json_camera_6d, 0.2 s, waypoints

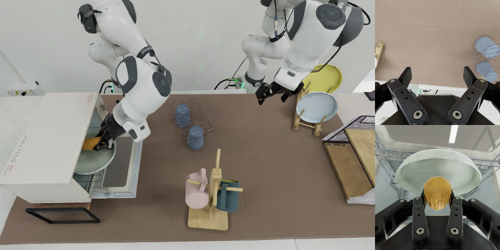R -310 62 731, -71 50 50, 14 80 -59, 41. L 309 -86 785, -6 48 88, -98 12 -13, 88. Camera 916, 1 -61 -80
{"right": {"position": [-0.310, 0.062, 0.731], "rotation": [0.692, 0.343, 0.635, 0.145, 0.795, -0.588], "gripper": 0.041}, "left": {"position": [0.309, -0.086, 0.785], "rotation": [0.164, 0.871, -0.462, -0.985, 0.117, -0.128], "gripper": 0.088}}

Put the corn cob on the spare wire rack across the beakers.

{"right": {"position": [-0.261, 0.056, 0.725], "rotation": [0.690, 0.357, 0.630, 0.132, 0.793, -0.594], "gripper": 0.002}, "left": {"position": [0.309, -0.086, 0.785], "rotation": [0.163, 0.872, -0.462, -0.985, 0.116, -0.129], "gripper": 0.088}}
